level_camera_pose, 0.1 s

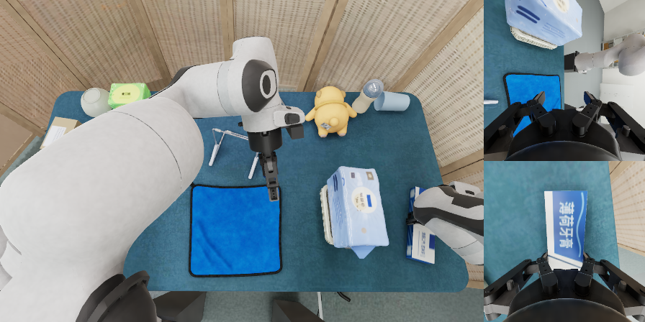R 561 832 103, 0 100 0, 96 0 -28, 61. L 73 612 161, 16 68 -72, -1 -73 -69, 85. Camera 849, 0 94 35, 100 0 0
R640708276500600500596500472061 L518653290516568428499427431085

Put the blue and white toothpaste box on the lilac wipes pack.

R640707276500600500596500472021
